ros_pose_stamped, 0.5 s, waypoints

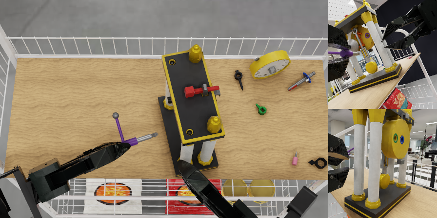R 469 -2 113, 73 67 -14, -6 -15 -99, 15. L 506 108 120, 46 -89 -4, 35 22 -91, 13. Camera 238 30 1025, 35 0 -94, 1 -100 0
right_pose: {position: {x: 0.4690, y: -0.0025, z: 0.1128}, orientation: {x: -0.702, y: 0.282, z: -0.284, w: 0.589}}
right_gripper: {position: 0.0147}
left_pose: {position: {x: 0.5061, y: 0.1080, z: 0.1204}, orientation: {x: -0.020, y: 0.722, z: -0.622, w: 0.302}}
left_gripper: {position: 0.0128}

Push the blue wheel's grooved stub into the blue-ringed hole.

right_pose: {position: {x: 0.4538, y: -0.1146, z: 0.1624}, orientation: {x: -0.756, y: 0.118, z: -0.369, w: 0.528}}
right_gripper: {position: 0.0150}
left_pose: {position: {x: 0.5233, y: 0.0472, z: 0.1634}, orientation: {x: -0.008, y: 0.692, z: -0.689, w: 0.216}}
left_gripper: {position: 0.0000}
